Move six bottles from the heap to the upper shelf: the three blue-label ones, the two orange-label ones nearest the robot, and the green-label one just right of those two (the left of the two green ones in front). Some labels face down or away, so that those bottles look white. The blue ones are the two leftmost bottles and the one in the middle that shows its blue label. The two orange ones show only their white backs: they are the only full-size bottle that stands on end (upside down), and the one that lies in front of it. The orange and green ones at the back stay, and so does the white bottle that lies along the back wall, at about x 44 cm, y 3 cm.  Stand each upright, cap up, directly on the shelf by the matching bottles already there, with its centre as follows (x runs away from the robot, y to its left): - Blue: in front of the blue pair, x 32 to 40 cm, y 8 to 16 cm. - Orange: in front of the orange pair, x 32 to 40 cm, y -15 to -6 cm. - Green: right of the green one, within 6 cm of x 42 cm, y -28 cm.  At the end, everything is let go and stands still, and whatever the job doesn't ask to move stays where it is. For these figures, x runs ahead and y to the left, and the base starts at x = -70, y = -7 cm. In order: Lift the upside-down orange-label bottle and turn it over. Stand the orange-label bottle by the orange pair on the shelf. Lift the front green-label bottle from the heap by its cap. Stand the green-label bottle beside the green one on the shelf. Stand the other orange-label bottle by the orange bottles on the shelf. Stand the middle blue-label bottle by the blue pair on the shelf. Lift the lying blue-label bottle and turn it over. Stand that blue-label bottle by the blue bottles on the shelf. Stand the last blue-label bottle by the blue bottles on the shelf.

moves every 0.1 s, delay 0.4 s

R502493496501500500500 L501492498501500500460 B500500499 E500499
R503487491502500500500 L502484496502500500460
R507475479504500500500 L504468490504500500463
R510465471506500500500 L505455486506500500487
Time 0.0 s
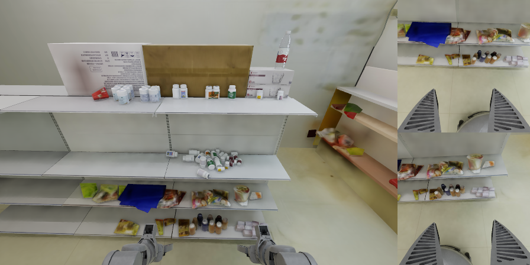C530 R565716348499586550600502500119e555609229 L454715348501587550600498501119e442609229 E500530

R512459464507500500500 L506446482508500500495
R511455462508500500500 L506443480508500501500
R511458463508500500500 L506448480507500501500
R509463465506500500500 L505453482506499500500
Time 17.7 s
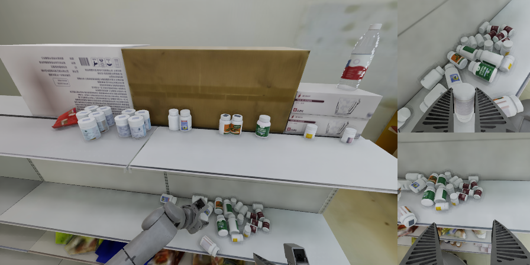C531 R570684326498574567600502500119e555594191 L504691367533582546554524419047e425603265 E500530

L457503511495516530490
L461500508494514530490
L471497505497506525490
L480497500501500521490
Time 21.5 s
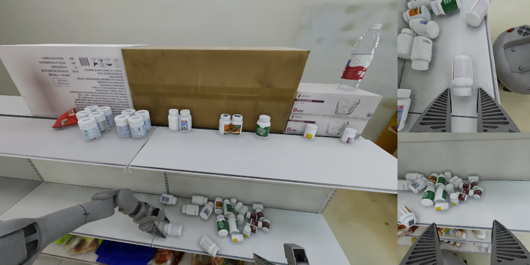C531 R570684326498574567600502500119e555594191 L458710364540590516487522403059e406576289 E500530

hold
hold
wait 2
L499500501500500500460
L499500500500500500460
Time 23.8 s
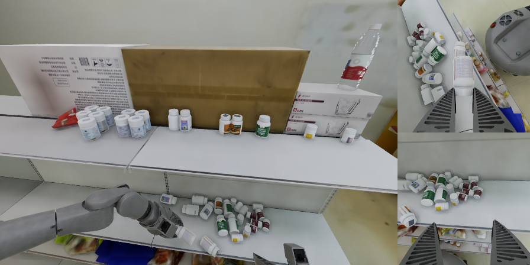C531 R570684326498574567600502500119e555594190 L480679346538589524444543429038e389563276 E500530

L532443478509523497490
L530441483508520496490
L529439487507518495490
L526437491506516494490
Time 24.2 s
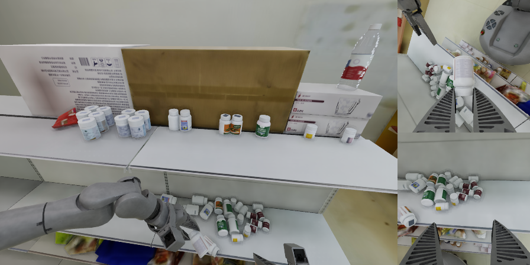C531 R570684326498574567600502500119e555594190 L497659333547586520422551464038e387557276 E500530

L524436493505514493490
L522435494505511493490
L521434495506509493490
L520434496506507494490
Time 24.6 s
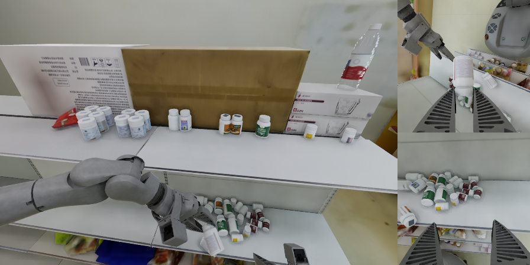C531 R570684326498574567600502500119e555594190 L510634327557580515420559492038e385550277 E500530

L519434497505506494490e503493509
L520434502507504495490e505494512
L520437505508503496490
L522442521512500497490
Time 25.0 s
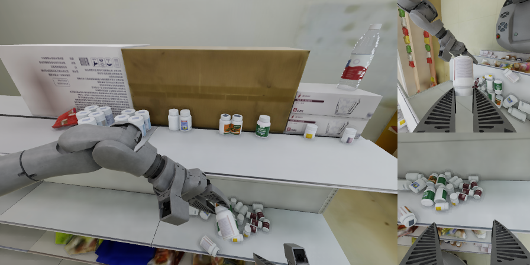C531 R570684326498574567600502500119e555594190 L519607325568573512426567508038e385544279 E500530

L522448535516497498490
L522458548521495500490
L521467556525494502490
L519475560529496505490e522489528
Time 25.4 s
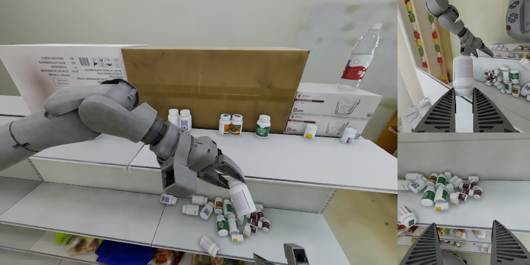C531 R570684326498574567600502500119e555594190 L527581328573567516431570519038e388541285 E500530

L517481562531497507490e523489526
L513485560532499511490
L511495553532501515490
L507501542527500516490
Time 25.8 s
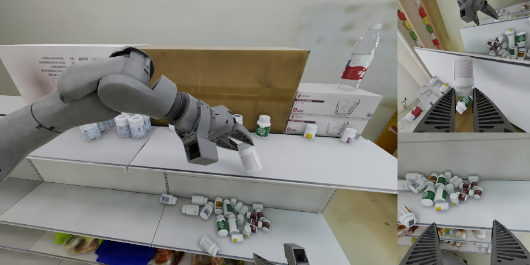C531 R570684326498574567600502500119e555594190 L534567349569559542428559535038e395539296 E500530

L505506531521500515490
L503504522515499511490
L501504514510499508490
L501502507505500504490
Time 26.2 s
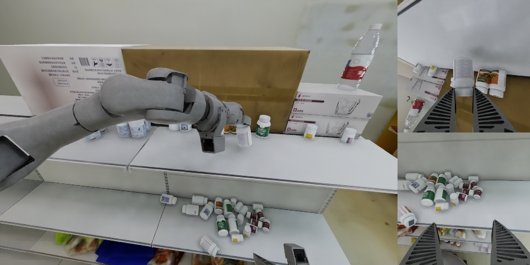C531 R570684326498574567600502500119e555594190 L538563375558544568419524553038e404537305 E500530

L500501502
hold
hold
hold
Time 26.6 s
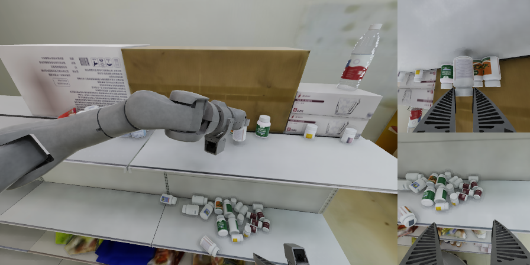C531 R570684326498574567600502500119e555594190 L539565383551538577417501555038e410538310 E500530

L503505504501500501506
L506509508501500502500
L507512506
L505511503
L503508500
L501504499
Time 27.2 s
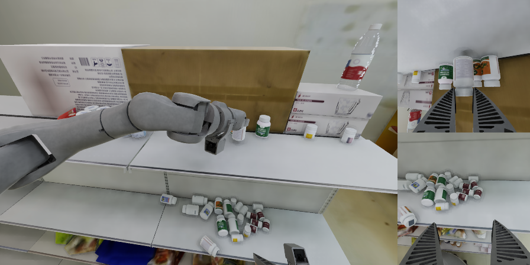C531 R570684326498574567600502500119e555594190 L539566385551537578416499555038e411538310 E500530

L501501500500500500514
L501500500500500500513
L501501499500500499508
hold
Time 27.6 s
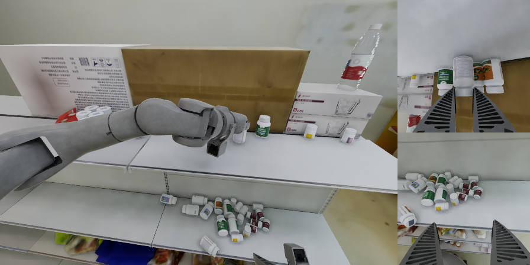C531 R570684326498574567600502500119e555594190 L541569387550538578417498555038e413540311 E500530

hold
hold
hold
hold
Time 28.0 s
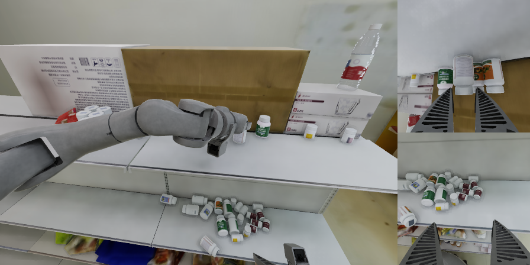C531 R570684326498574567600502500119e555594190 L541569387551537578417498555049e413540311 E500530

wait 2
L492496491501500501500
L485493481
L480492465493502496500
L479494452484505491500
L487500454475503487500
L495505460470500485500
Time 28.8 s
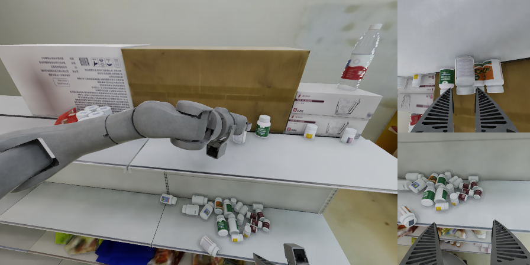C531 R570684326498574567600502500119e555594190 L540569384551537578417498556049e410540309 E500530

L502504462468497484506
L503506463467496484506
L502507463467495485500
L501509462466495486500
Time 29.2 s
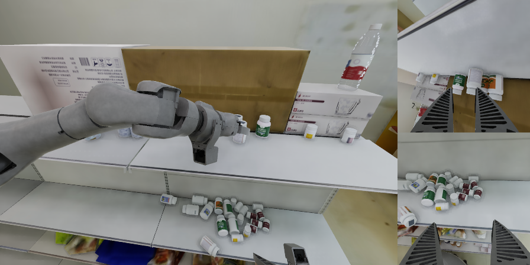C531 R570684326498574567600502500119e555594190 L535567364561548563422526556049e399536300 E500530

L501511461466495487500
L500513462466495488500
L498520463465494490500
L497527465464493491500
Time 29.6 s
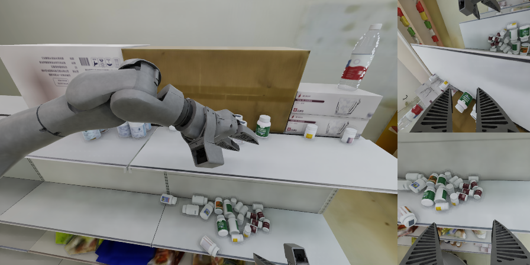C531 R570684326498574567600502500119e555594190 L537569347571558539431565530054e394537295 E500530

L496536470464490492500
L494544474465488493500
L494552477465486494500
L494557481466485495500
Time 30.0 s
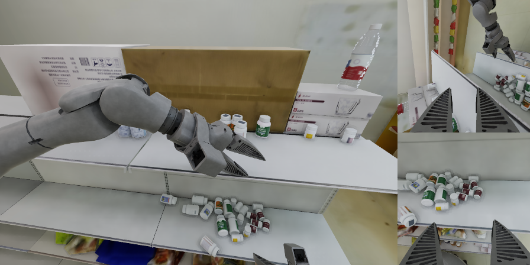C531 R570684326498574567600502500119e555594190 L537575330580559514443581487054e390541289 E500530

L493560487467482496500
L493562491467480496500
L493564495469478497500
L493565498470476498500e501530480
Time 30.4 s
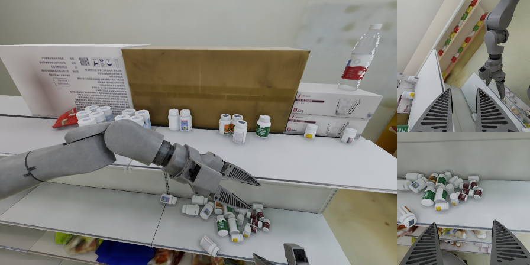C531 R570684326498574567600502500119e555594190 L536593320585553501459568440054e386548280 E500530

L493566505471475498500e504534481
L496568507471474498500
L497564520474473499500
L498560530476472499500
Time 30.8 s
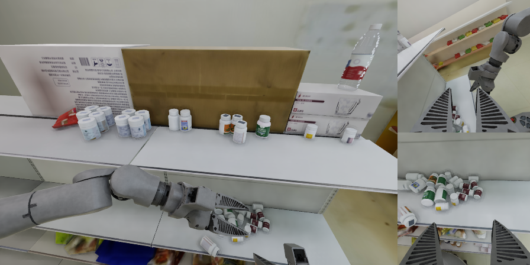C531 R570684326498574567600502500119e555594190 L534617319588548505486535407054e386556274 E500530

L499556537478472500500
L500553540480473500500
L501549544481473500500e534543499
L502549545480473501500e540543501
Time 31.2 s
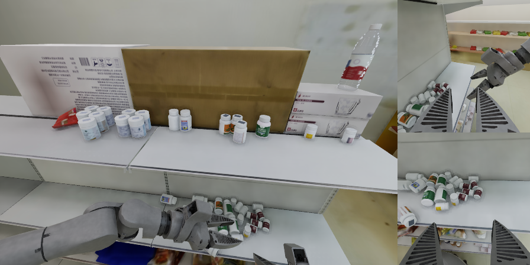C531 R570684326498574567600502500119e555594190 L531644327584551520525497403054e389570269 E500530

L504550542479473502500
L503548543479472502500
L503543545479472502500
L503541544479472503500
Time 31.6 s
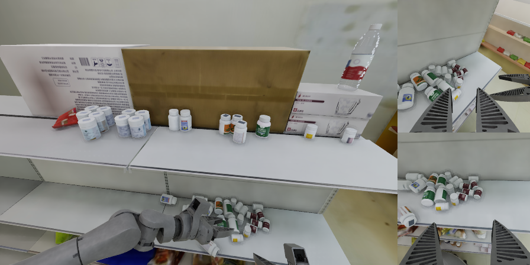C531 R570684326498574567600502500119e555594190 L528666346571560537562473426054e401585269 E500530

L504531537482476503500
L506522529484480503500
L505514521489485502500
L506507516493489501500e530495515
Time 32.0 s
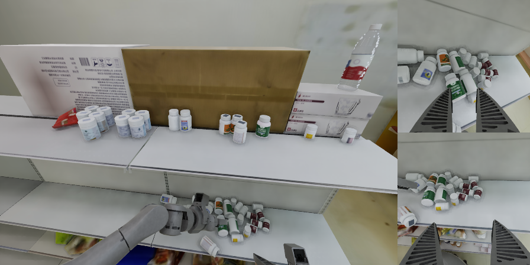C531 R570684326498574567600502500119e555594191 L524688364550576542586461468054e421597275 E500530

L504502509496494500500
L506498503
L502498502
L501498502
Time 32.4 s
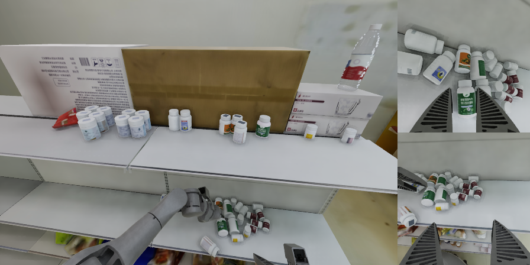C531 R570684326498574567600502500119e555594191 L523699374535586537593463500054e438598284 E500530

L501498502
L502499500
hold
hold
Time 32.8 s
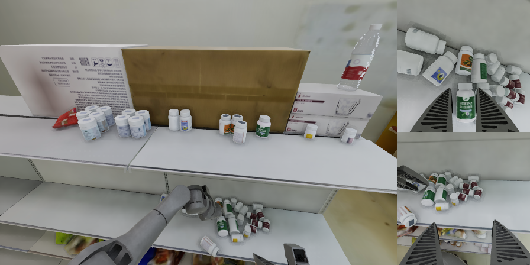C531 R570684326498574567600502500119e555594191 L524699375533587536593463504054e442597286 E500530

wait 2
L503506503
L507513506
L509515509
L509515510
L507512509
L505509509
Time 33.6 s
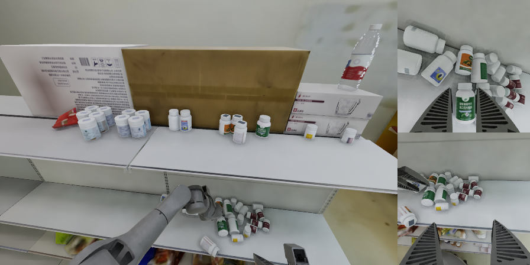C531 R570684326498574567600502500119e555594191 L525701375534587535593462505054e443596287 E500530

L503506508
L503504506
L502502504
L501500503
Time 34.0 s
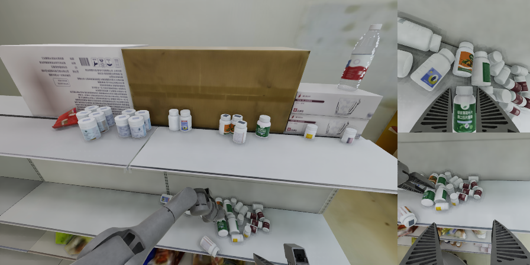C531 R570684326498574567600502500119e555594191 L528707378534587535593462505054e449593292 E500530

L500499503
L501499503
L501499502
L500499502
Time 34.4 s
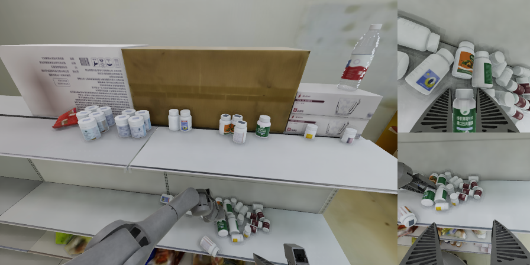C531 R570684326498574567600502500119e555594191 L529709379534587535593462505054e451590295 E500530

hold
hold
hold
L499500500500500500460
